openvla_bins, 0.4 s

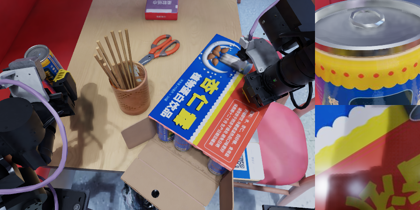R 216 -27 503, -9 22 97, 91 -37 17, 0. L -230 -60 471, -14 -79 59, 99 -16 2, 50. Camera 581, -5 -51 -86

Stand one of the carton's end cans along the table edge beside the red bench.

128 128 128 128 128 128 0 106 105 149 127 119 115 91
